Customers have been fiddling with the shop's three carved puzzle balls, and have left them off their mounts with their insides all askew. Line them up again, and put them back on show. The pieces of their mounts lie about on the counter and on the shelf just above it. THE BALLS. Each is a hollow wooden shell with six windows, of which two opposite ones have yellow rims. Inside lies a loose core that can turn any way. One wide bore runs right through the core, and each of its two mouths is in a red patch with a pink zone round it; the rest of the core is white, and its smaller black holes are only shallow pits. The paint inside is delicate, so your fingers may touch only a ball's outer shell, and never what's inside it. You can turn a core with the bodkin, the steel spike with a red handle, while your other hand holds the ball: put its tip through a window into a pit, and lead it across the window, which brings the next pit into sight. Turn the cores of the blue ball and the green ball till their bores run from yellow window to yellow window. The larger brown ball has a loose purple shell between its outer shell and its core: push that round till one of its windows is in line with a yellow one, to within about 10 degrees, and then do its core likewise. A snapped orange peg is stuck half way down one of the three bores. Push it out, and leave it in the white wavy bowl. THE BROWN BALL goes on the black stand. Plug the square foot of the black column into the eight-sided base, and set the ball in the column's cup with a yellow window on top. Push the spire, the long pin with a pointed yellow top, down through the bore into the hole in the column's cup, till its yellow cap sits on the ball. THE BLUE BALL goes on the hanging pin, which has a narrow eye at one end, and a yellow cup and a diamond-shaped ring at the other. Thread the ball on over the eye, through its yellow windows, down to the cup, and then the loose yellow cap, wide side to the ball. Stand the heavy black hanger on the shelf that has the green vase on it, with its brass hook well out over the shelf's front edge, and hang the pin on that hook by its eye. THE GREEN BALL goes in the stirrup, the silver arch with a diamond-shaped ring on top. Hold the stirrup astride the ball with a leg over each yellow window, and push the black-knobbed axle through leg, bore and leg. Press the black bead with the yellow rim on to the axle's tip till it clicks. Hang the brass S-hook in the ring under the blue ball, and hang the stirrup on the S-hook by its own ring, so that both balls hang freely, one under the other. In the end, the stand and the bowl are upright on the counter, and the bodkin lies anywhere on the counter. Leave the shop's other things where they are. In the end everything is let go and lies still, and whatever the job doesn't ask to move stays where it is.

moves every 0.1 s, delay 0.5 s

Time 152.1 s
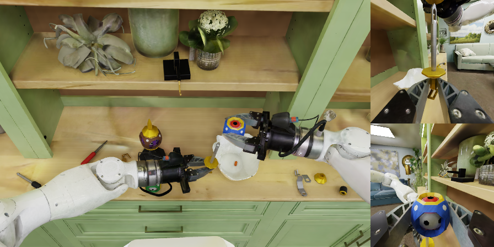C550 R531645369403501525525500597054e620620276 L529690368597511524523503403014e408646299

R499499500 L507494503500498497490
R498499500 L508494501500499497490
R498499500 L507494502500499497490
L506494503500499497490
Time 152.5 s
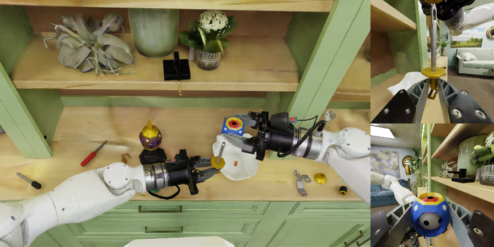C550 R530645368403501525525500597054e620620276 L534689367597506525525501403014e410649299

L505495503
L503495503
L500495503
L500495503
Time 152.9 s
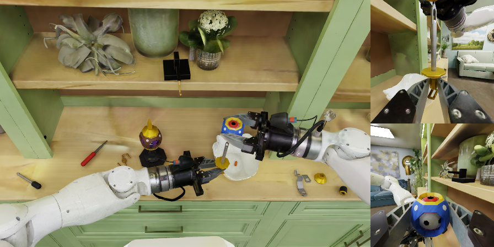C550 R530645368403501525525500597054e620620276 L537688367596503527527499404014e412650299

L500495503
L499496503
L499496503
L499497503
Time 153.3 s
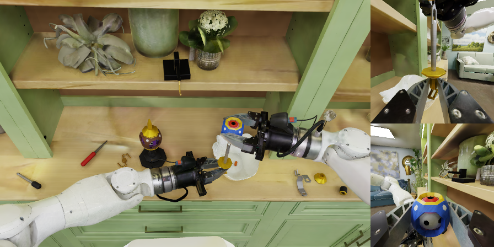C550 R530645368403501525525500597054e620620276 L538688367596502527527498404014e413651299

L500498502
L500498502
hold
hold
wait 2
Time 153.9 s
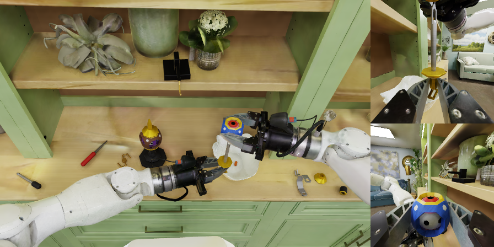C550 R530644368403501525525500597054e620620276 L538687367596501527527499404014e413651299

R500502500500500502500
R500504500500500503500
R501509500500500503500
R503511501
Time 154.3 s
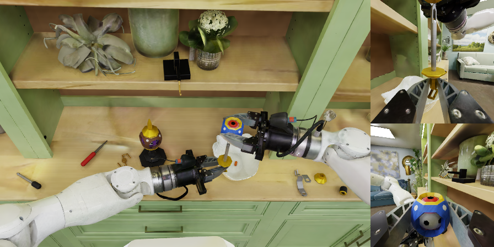C550 R530644368403501525525500597054e620620277 L538687368596501527527499404014e413651299

R503512501
R503508502499501501500
R504508502
R504509502
R504510502
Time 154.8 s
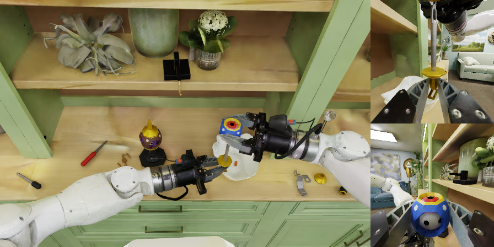C550 R529646368403496524524500597054e619621277 L538687367596501527527499404014e413651299

R503510502
R503508502
R504509502
R504511502
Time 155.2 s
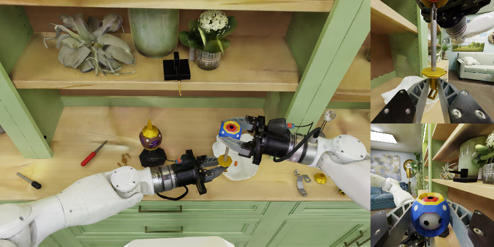C550 R529648368403495524524500597054e619622278 L538687367596501527527499404014e413651299

R504513502
R504514501
R500500500500500500500 L500498499
R500500500 L500497500
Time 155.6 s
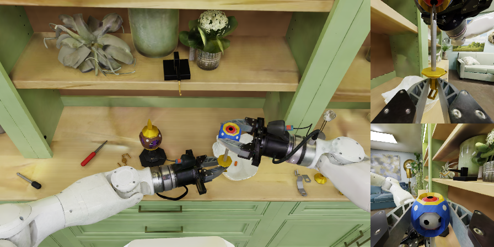C550 R529649368403494524524500597054e619622279 L538687368596502527528499404014e413651299

L500497500
R501502500 L499504500
R501502500 L499504500
R501502500 L499503499
